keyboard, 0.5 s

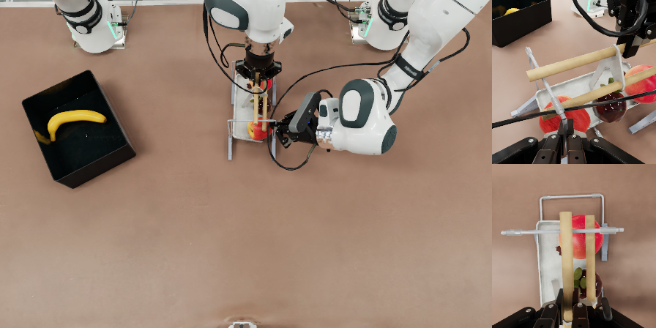R 20 882 584, -5 100 0, 100 5 -2, 13. L 72 929 461, -71 58 40, 49 -1 87, 6. Camera 1044, -1 94 34, 100 1 0

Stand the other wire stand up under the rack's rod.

R> d2 r1 s1 x11 L> a1 r1 x3
